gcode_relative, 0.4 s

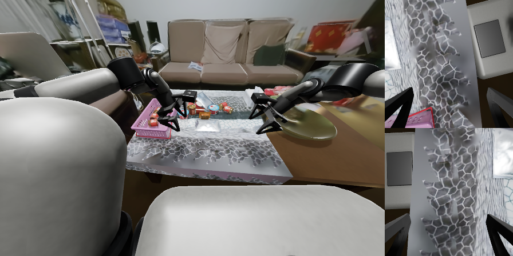R 402 -205 204, 3 49 -87, 100 -5 0, 89. L 401 106 227, -11 -41 -91, -97 25 0, 89. Base. Camera 67 55 516, 71 1 -70, 0 -100 -2

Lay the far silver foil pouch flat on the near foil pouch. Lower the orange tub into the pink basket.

M100 (base) 20.0 -2.0 0.5
